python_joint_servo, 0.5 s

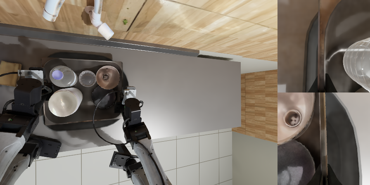R joints 30 91 42 -5 3 10, 329 -51 54, 54 25 -80, 34 -94 -6, 4. L joints 7 68 25 -13 -5 -14, 274 278 51, 55 16 -82, 36 -93 6, 4. Camera 290 100 719, 12 -33 -94, 31 -88 35
right.servo_j([0.517, 1.586, 0.736, -0.088, 0.049, 0.171])
right.gripper.move(0.004)
left.servo_j([0.122, 1.189, 0.440, -0.224, -0.094, -0.246])
left.gripper.move(0.004)

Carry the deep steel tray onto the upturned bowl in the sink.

right.servo_j([0.526, 1.606, 0.709, -0.066, 0.071, 0.159])
right.gripper.move(0.000)
left.servo_j([0.125, 1.227, 0.403, -0.163, -0.078, -0.219])
left.gripper.move(0.000)
